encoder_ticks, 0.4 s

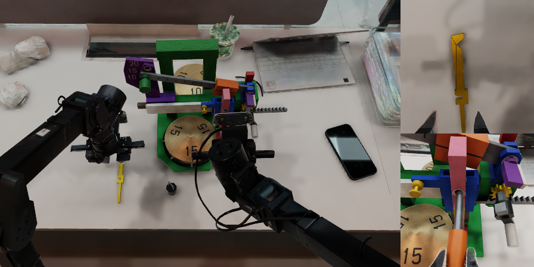R joints 47 94 65 -7 34 21, 380 -38 192, 86 12 -50, 14 -99 0, 16. L joints -10 107 80 -60 -1 -19, 342 241 74, 0 0 -100, 16 -99 0, 26. Camera 17 -5 862, 48 4 -88, 11 -99 1
2582,3116,2791,1968,2432,2290,16,1940,3265,2955,1362,2038,1829,26

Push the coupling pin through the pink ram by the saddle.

2573,3135,2818,1966,2429,2286,0,1940,3265,2955,1362,2038,1829,27
